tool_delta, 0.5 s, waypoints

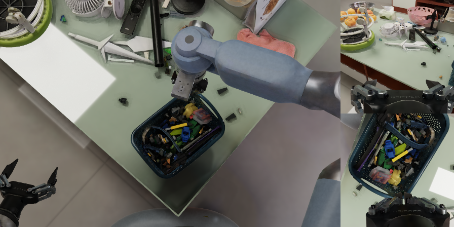R 50 1140 354, 0 100 -1, -94 1 34, 6. L -337 1079 150, 18 59 79, 98 -3 -20, 103. Camera 1285, 0 97 25, 100 0 0

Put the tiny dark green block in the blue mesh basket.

R549464511500499502494
